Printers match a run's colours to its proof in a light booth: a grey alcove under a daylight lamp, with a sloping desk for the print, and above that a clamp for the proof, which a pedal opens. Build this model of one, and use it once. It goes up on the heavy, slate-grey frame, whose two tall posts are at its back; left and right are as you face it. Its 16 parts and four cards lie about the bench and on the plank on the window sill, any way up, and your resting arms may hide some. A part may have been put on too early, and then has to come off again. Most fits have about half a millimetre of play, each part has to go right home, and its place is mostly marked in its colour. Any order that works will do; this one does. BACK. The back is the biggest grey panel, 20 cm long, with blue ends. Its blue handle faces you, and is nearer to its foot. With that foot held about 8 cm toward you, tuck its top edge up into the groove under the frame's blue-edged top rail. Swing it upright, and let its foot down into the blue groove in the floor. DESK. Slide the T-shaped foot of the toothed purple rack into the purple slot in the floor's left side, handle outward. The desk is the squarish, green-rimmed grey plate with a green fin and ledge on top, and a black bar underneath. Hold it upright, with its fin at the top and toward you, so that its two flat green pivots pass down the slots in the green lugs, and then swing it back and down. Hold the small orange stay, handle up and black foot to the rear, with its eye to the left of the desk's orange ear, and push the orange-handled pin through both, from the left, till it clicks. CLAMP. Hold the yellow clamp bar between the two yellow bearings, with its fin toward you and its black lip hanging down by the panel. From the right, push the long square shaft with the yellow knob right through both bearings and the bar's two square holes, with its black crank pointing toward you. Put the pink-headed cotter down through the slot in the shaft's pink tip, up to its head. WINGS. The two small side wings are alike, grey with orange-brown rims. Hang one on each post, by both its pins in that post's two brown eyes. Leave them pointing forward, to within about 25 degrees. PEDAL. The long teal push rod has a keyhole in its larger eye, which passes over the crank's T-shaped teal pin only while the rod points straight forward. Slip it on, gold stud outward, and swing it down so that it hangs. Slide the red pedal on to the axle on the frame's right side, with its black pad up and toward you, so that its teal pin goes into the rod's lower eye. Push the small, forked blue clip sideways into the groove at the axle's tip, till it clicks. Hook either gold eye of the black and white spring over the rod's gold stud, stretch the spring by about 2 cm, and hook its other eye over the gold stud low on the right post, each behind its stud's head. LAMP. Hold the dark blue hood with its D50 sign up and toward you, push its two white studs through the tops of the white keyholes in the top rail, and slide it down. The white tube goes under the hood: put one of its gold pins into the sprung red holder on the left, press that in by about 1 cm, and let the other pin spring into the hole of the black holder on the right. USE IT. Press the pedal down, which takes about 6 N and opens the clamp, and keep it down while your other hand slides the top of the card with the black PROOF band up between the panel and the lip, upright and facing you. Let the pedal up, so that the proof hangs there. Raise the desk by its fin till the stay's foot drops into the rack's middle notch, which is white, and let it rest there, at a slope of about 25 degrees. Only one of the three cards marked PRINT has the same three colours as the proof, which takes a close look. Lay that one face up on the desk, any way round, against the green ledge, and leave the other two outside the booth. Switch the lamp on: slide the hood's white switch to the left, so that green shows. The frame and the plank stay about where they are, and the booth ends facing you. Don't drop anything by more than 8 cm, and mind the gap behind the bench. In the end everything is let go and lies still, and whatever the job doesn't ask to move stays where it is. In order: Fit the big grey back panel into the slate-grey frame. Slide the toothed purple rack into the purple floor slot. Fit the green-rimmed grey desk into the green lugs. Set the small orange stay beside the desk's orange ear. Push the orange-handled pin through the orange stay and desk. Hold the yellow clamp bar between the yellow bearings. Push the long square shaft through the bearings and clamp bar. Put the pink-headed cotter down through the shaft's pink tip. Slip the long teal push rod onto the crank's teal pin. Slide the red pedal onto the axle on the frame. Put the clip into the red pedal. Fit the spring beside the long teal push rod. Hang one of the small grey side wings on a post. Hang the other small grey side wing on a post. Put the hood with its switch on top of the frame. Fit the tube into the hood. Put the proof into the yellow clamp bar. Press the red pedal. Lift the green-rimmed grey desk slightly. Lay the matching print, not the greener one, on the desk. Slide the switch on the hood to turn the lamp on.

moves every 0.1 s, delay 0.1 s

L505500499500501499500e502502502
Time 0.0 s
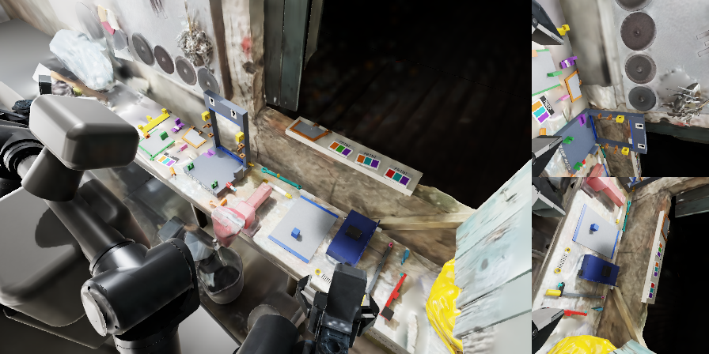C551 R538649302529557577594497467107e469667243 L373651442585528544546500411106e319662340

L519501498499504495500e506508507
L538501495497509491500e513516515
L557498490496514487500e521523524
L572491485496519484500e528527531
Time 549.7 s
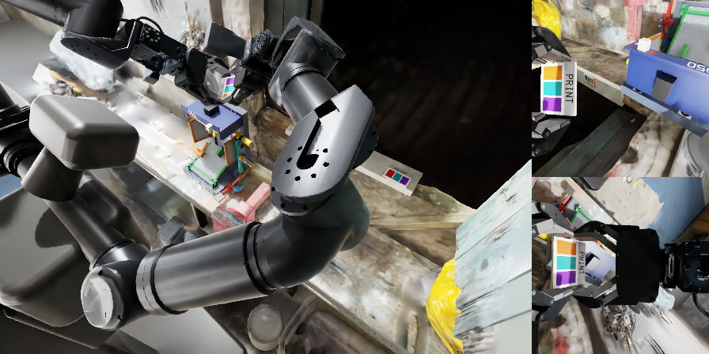C551 R479603408444567549516451586069e519567296 L476607412570567526517450585072e362537386

L501501501500500500486
L501501501500500500486
L501501501500500500486
hold
R498499499
R498499499
R498499499
R498499499
hold
R498499499500499501516
R498499499500499501516
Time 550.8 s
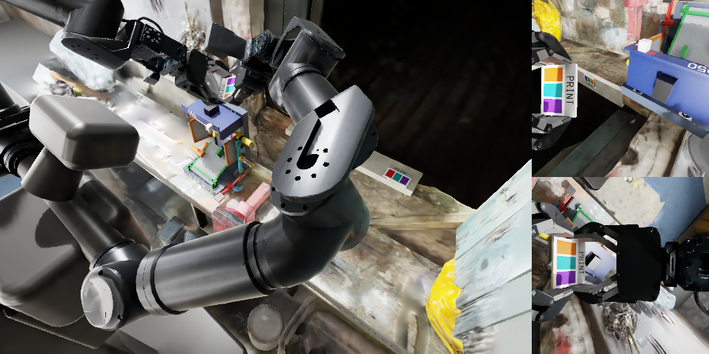C551 R479603408445567549516451586070e519567296 L477608412570567525517450585069e362537386

R499499500500499500513
R502500501500501500505
R502500501
hold
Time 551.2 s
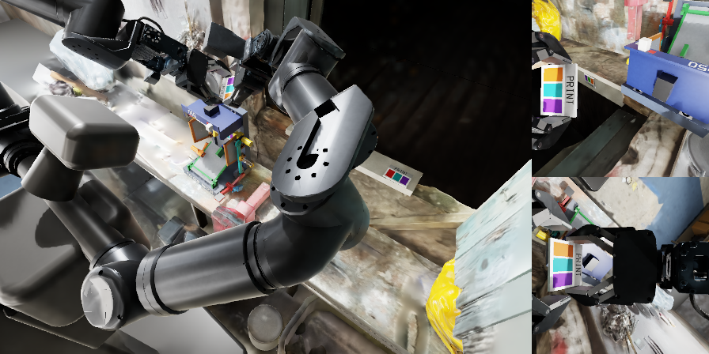C551 R479603408444567548515451586084e519567296 L477607412570567525517450585069e362537387

hold
R504496498
R508492495
R511488492
R512486491
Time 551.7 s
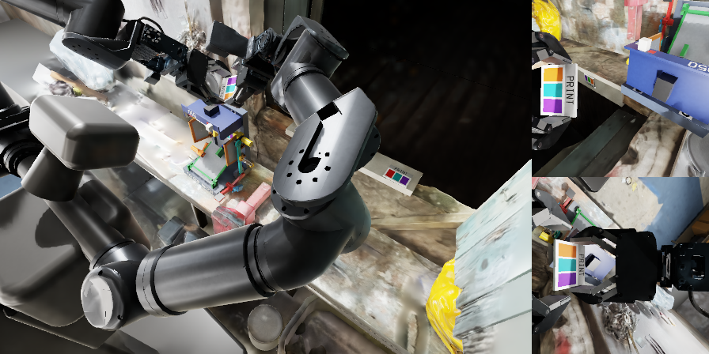C551 R480602406444567548516452586084e519567295 L477608412570567525517450585069e362537387

R508490495
R503495499
hold
hold
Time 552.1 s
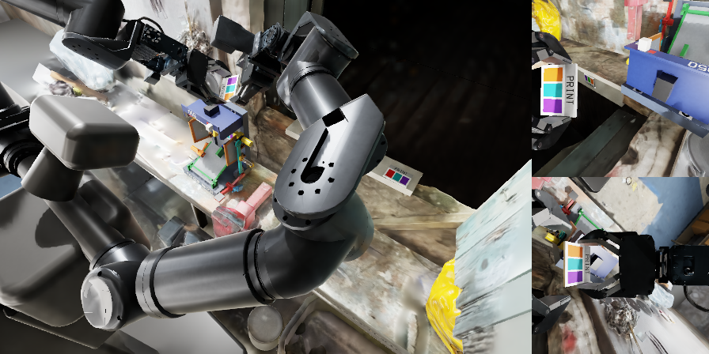C551 R483599405444567549516451586084e519567293 L477608412570567525517450585069e362538387

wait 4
L501504496499500500490e501501502
L503514486494501500490e504504511
L505526471487502500490e506510524
L506535459481502500490e508517537
L505539449476503499490e509525545
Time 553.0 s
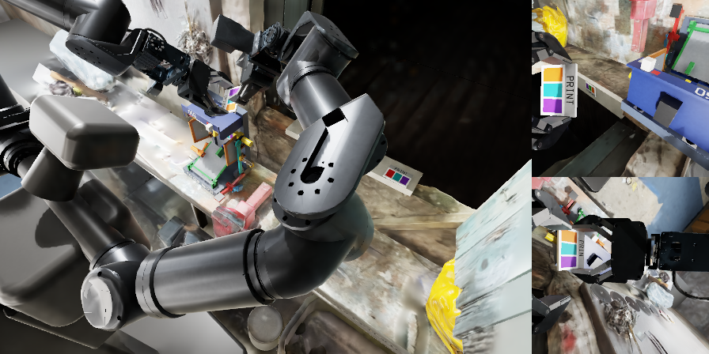C551 R483599405444567549516451586084e519567293 L478614405570569517517460590069e364541393

L501539443472502500490e509533550
L495535443469499501490e507540551
L492527445468497501490e504545549
L488521451469495502490e501549545
